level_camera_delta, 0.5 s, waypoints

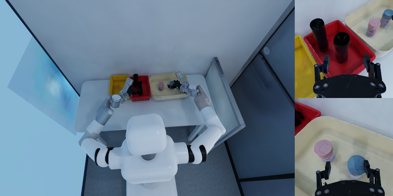R 199 1103 799, -51 54 67, 80 1 60, 70. L -116 1025 698, 44 48 76, 86 0 -51, 69. Camera 1220, -1 86 51, 100 2 0

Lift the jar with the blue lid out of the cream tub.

R530504505500495499501 L489502484497511501501
